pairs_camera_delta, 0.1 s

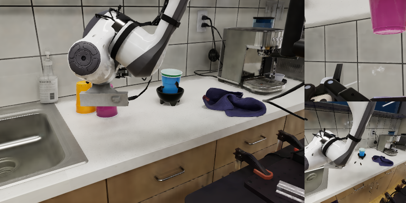R -144 -90 833, -1 0 100, -100 1 -1, 87. Camera 385, 0 -94 -35

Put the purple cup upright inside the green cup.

position x=-35 y=+27 z=+8 rotation rx=-1.7 ry=-0.2 rz=+0.4
